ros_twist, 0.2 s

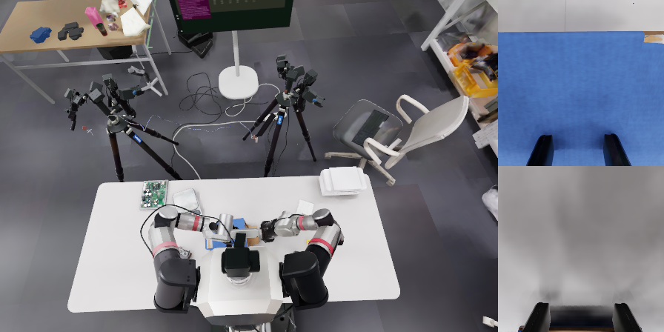R 226 -108 20, -4 42 -90, -100 -9 0, 51. L 212 75 114, 1 -1 -100, -10 100 -1, 41. Camera 8 -41 1442, 42 -1 -91, -4 -100 -1

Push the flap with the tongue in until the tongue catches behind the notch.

right_twist: {linear: {x: -0.005, y: 0.048, z: 0.003}, angular: {x: 0.00, y: 0.00, z: 0.00}}
right_gripper: {position: 0.050}
left_twist: {linear: {x: 0.000, y: 0.003, z: 0.000}, angular: {x: 0.00, y: 0.00, z: 0.00}}
left_gripper: {position: 0.040}
